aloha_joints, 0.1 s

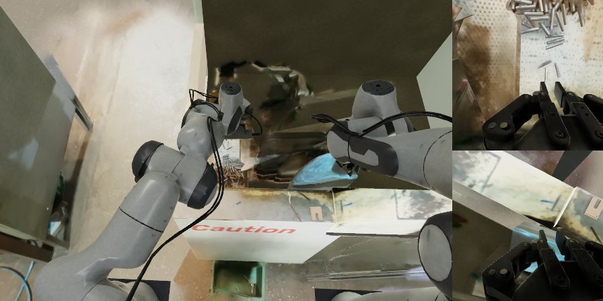R joints 7 -1 -6 -142 -10 130 -20, 413 -333 367, -20 -13 -97, -47 88 -2, 21. L joints -28 77 10 -62 -14 137 -19, 680 66 68, -1 2 -100, -6 100 2, 18. Camera -6 34 1321, 44 3 -90, 5 -100 -1
[-0.486, 1.352, 0.180, -1.074, -0.246, 2.397, -0.340, 0.21, 0.126, -0.015, -0.107, -2.484, -0.177, 2.268, -0.353, 0.24]

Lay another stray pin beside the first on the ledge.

[-0.478, 1.399, 0.179, -1.021, -0.245, 2.393, -0.343, 0.21, 0.126, -0.015, -0.107, -2.484, -0.177, 2.268, -0.353, 0.25]
